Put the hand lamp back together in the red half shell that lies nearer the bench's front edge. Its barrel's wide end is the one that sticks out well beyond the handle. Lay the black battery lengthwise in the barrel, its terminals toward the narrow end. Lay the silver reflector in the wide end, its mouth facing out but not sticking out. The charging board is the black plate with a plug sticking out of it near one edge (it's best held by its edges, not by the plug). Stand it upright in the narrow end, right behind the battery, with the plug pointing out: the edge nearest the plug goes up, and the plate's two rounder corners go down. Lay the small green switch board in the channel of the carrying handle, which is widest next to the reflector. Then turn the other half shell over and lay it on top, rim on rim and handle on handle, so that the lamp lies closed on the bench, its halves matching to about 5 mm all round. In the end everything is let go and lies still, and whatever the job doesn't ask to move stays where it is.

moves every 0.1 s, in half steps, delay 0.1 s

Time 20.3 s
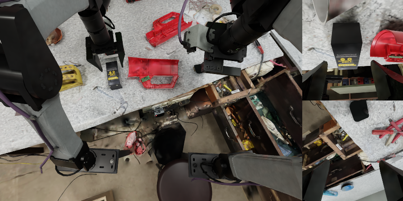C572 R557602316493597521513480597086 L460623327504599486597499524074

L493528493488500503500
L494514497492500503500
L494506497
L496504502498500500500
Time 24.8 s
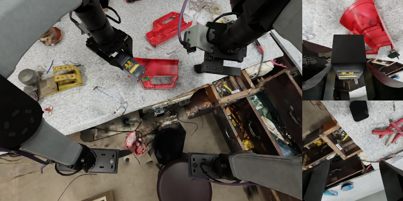C572 R557602316493597521513480597086 L478603320513599504554489584046

L649470574507398451490
L653478590507410449490
L625506577500438462490
L597524562497462472490
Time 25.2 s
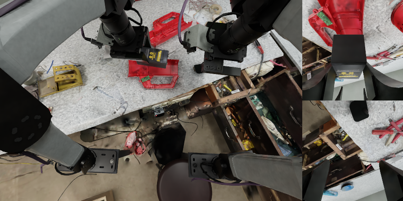C572 R557602316493597521513480597086 L495605326521597511510486599046

L563504543504480479490
L545478529510492481490
L530460519513496487490
L517462512511498491490
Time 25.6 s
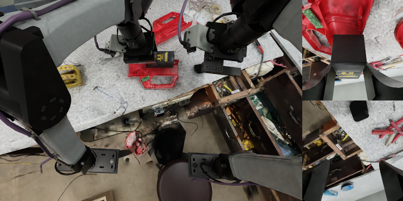C572 R557602317493597521513479597086 L500614329521598507498493600046

L517462510511500491490
L519462512511500491490
L519462512511500491490
L519462512511500491490
L520462514511500491490
L519462512511500491490
L520462514511500491490
L519462512511500491490
L520462514511500491490
L520462514511500491490
L520462514511500491490
L519462512511500491490
L519462512511500491490
L517464512511500491490
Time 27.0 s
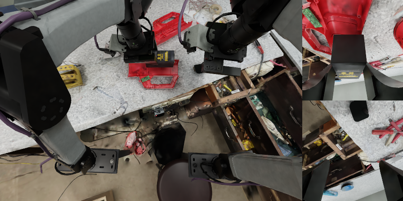C572 R557602317493597521513479597086 L500614329521597508497493600046

L517466510511500491490
L517466510511500491490
L517466510511500491490
L517466510511500491490
L517466510511500491490
L517468508509500491490
L517468508509500491490
L515470506509500493490
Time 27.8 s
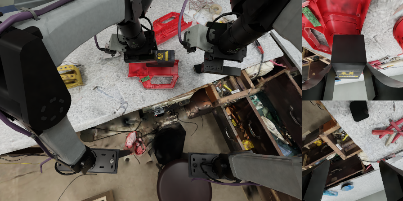C572 R557602317493597521513479597086 L500613330521597508497492600046

L513472507509500493490
L511472507509500493490
L511472507509500493490
L511472507509500493490
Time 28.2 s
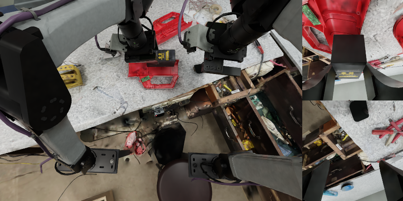C572 R557602317493597521513479597086 L501613330521597508497492600046

L511472507509502493490
L511472507509502493490
L511472507509502493490
L511472507509502493490
L511472507509502493490
L511474507507502493490
L509478507507502493490
L507488505504500496490
L504496502
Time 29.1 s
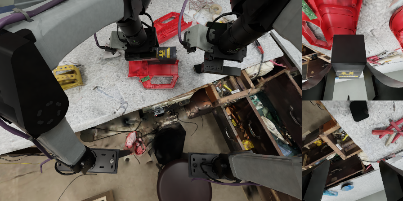C572 R557602317493597521513479597086 L501610330523597511497489599046

L504498502
L504498502
L504498502
L504498502
L504498502
L504526498492502501490
L501552494486502504490
L499568490481502506490
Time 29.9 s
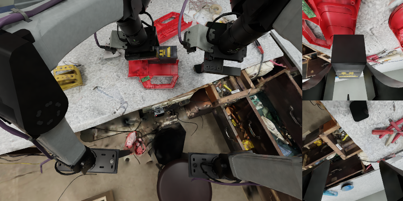C572 R557602317493597521513479597086 L502610330524596512497489599046

L498584486475502507490
L496594484473500509490
L494592483473500511490
L492578485477500511490
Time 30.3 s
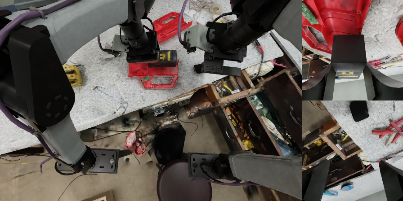C572 R557602317493597521513479597086 L502616330523597506497495600046

L490572483479500510490
L490562485481500508490
L490556485483500508490
L495538490489500505490
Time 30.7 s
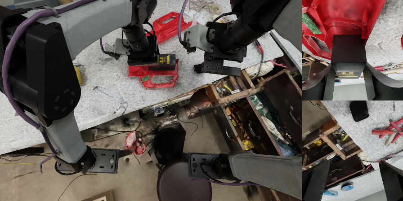C572 R557602317493597521513479597086 L502620330521598502497499600046

L498522498494500503490
L498522498494500503490
L498522498494500503490
L498524496492500503490
L495524494492500503490
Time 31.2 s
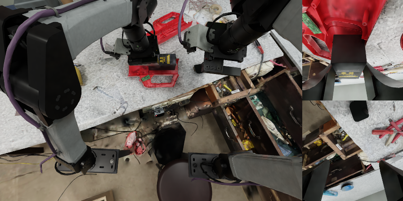C572 R557602317493597522513479597086 L502620330521598502497498600046

L495524494492500503490
L495526492492500503490
L495526492492500503490
L495526492492500503490
L495526492492500503490
L495526492492500503490
L495526492492500503490
L493524493492500503490
L493520493492500503490
L495512492494500503490
L495508492
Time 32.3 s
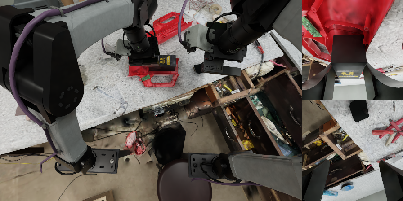C572 R557602317493597522513479597086 L503622330521598501497500600046

L495506492
L495506492
L495506492
L495506492
L493506493
L493506495
L495506492
L495506492
L495506492
L487504493496498502490
L483504494496494504490
L483504494496494504490
L481504494496494504490
L488504497496496504490
L492504499498498502490
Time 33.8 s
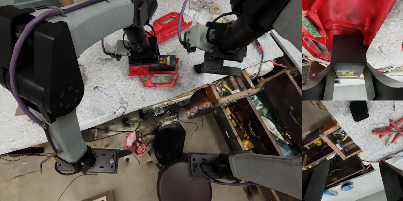C572 R557602317493597522513479597086 L502622330521598501496500600046

L492504499
L492504499
L492504499
L492504499
L492504499
L492504499
L492504499
L492504499
L492504499
L492504499
L494504499
L496504498
L498504498
L498504498
L498504498
L498504498
L498504498
L498504498
L498504498
L498504498
L498502498
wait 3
L495508494498502504490
L493516491495502507490
L491522489493502507490
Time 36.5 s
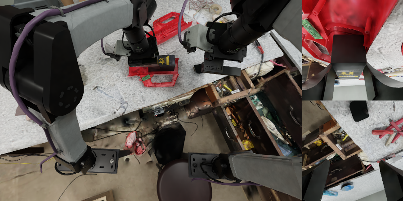C572 R557602317493597522513479597086 L502622330520598500496501600046

L493526489493502507490
L493522489492502505490
L493520489492502505490
L495518489492502505490
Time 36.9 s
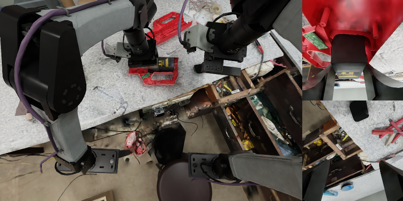C572 R557602317493597522513479597086 L501625330519598498496503600046

L495518489492502505490
L497512494494500503490
L500504498496500500490
L500506498496500500526
L500506498496500500526
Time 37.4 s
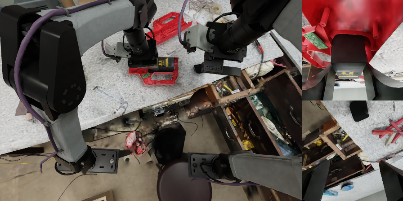C572 R557602317493597522513479597086 L501625330519598498496503600047

L500506498496500500524
L500506498
L500506498
L498506498
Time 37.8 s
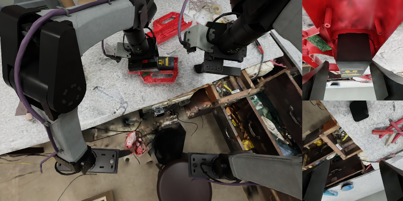C572 R557602317493597522513479597086 L502625329520598498496503600071

L498506498
L496490502502500502500
L496472504508500501500
L487454507515500504500
L477436509521500508500
L447408512526504519500
L419392511528508531500
L372412522522512558512
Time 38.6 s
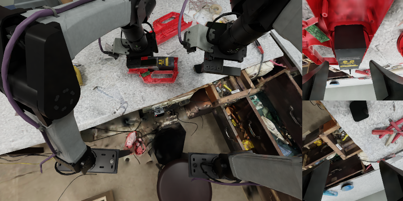C572 R557602317493597522513479597086 L500618331518598505495496600071

L335438532517514579512
L311460539510514591511
L301474540507514598500
L309500537496514597500
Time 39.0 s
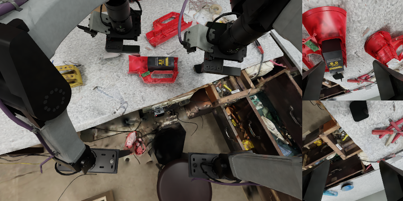C572 R557602317493597522513479597086 L482605340492598519499481598085

L321516534492512593500
L362534529490510572500
L400542527490506553500
L439532517492506535500
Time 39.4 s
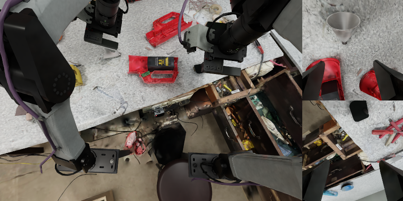C572 R557602317493597522513479597086 L461609347460590518507483598086

L463520510492506523500
L485502506497504512500
L492490501501502506500
L492490501501502506500
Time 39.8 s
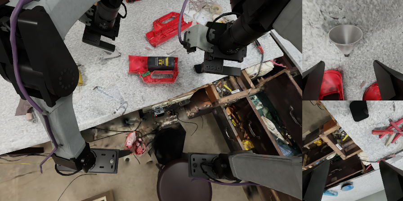C572 R557602317493597522513479597086 L457613348455588516508487599086

L492492501501502508500
L492492501501502508500
L492492501501502508500
L492492501501502508500
L492492501501502508500
L492492501501502508500
L492492501501502506500
L494494501499502506500
L496494498
L496496496
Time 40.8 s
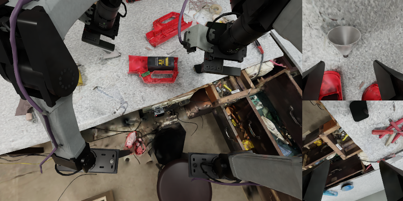C572 R557602317493597522513479597086 L457612349454587517508485599086

L495502492496502504500
L497504490494502505500
L497504490494502505500
L495516489490502505500
L491526487487502505500
L487548487481500508500
L484568486475500509500
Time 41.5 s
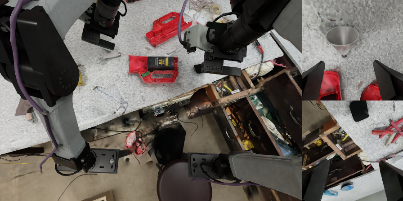C572 R557602317493597522513479597086 L457612349454587517508485599086

L478574484473498509495
L474568483475498509495
L472548485481498506500
L474534487483498506500
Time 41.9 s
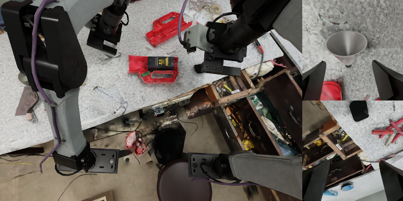C572 R557602317493597522513479597086 L456623349451587508507495600082

L481524488487498505500
L485520488487500505500
L488516485488500503500
L491512487490500501500
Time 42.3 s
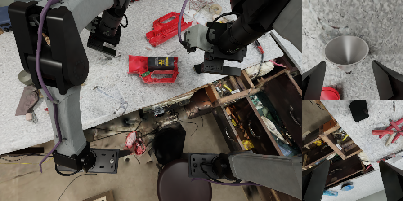C572 R557602317493597522513479597086 L454625349451587506506497600082

L491510487492500501500
L491510487492500501500
L491510487492500501500
L491510487492500501500
L491510487492500501500
L493510487492500501500
L495510487492500501500
L498510486492502501500
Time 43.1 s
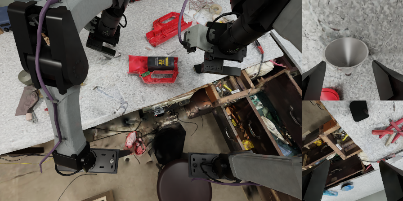C572 R557602317493597522513479597086 L453625349451587505505497600082

L498510486492502501500
L498510486492502501500
L498510486492502501500
L498510486492500501500
L498510486492500501500
L498510486492500501500
L499508488494500501500
L499508490494500501500
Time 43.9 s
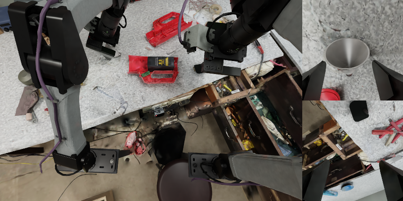C572 R557602317493597522513479597086 L453626349451587504506498600082

L499508490494500501500
L499508490494500501500
L499506490
L499506490
L501506492
L501504492
L501504494
L501504494
L501504494
L501504494
L501504494
L501504494
L501504494
L502502496
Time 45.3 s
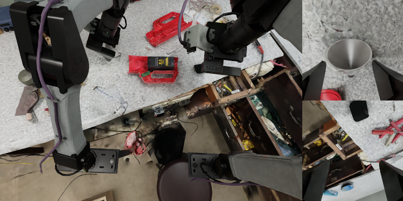C572 R557602317493597522513479597086 L453626348450587503506500600082

L502502496
hold
L502502498500500500460
L502502498500500500460
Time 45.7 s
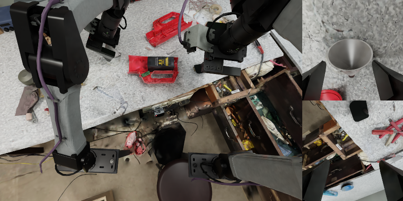C572 R557602317493597522513479597086 L453627348450587503506500600074

L502502498500500500460
L502500500500500500460
L502500500500500500460
L502500500500500500460
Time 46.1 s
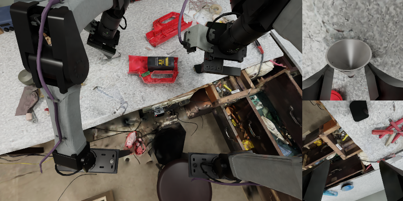C572 R557602317493597522513479597086 L453627348450587502506501600053

R496504504492528505500 L504474504508500497490
R495508509483554508500 L507448505513500495490
R490516523477584511500 L527430491516498482490
R489524525473602511500 L550410478519498470490
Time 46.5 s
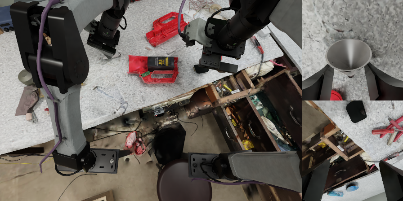C572 R556602320493598520525482595086 L453626348450587502506501600053

R488530523471612509500 L594382462524494443490
R488532519471614507500 L630366452528490421490
R488532517470614501500 L662374450530492404490
R488532515468614499500 L678386456533496396490
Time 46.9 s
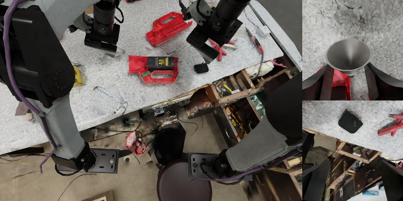C572 R552607328495599512568495573086 L462614340471596506502494600053

R492536515467610496500 L648432472527498415490
R497542510465604492500 L613464488521498437490
R501552494465576490500 L572492510512498462490
R506560479463552490500 L547506521508498479490
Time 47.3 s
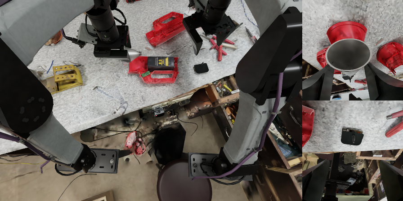C572 R549614337497600503594502533086 L476610330502600508498492600053

R508546467469528491500 L535494528510498485490
R509530471477514492500 L531494527511498489490
R508508481487506495500 L519480526513496493490
R507498487496504498500 L509468527515496494490
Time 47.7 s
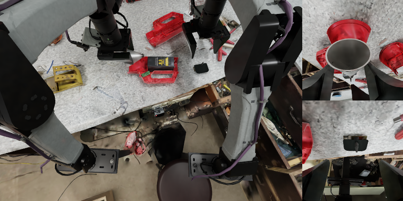C572 R548621336499600493598502520086 L478612330505600507497493600053

R507498487496504498500 L509468527515496494490
R507500487496504498500 L511468527515496494490
R507498487496504498500 L515468527515496494490
R505498489 L515468527515496494490
R505496489 L515468527515496494490
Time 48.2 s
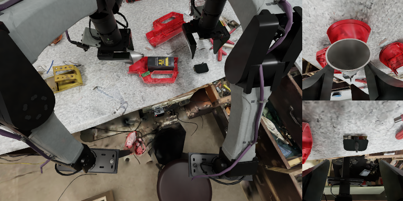C572 R548621336499600492598502520086 L478612330505600507497493600052

R505496489 L513468527515496494490
R505496489 L513468527515496494490
R505496489 L511470525513498495490
R505496489 L511472523513498495490
